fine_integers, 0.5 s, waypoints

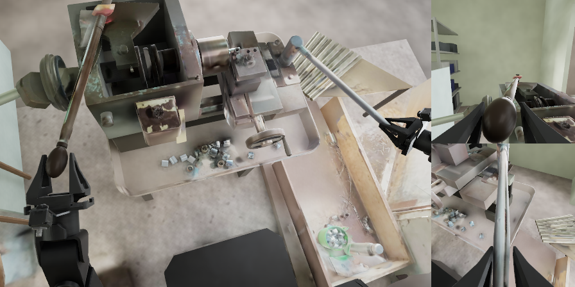R 412 -427 1049, 76 41 -51, 47 -88 0, 23. L 446 402 1226, 96 -14 26, -15 -99 0, 44. Camera 252 231 1797, 27 -20 -94, -26 -96 13
41158,-42696,104906,-24618,-6214,-14038,2307,44562,40245,122630,18390,-1371,24008,4372

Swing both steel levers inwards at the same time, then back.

41148,-42672,104903,-24618,-6214,-14038,1406,44504,40188,122566,18338,-1265,23926,2664
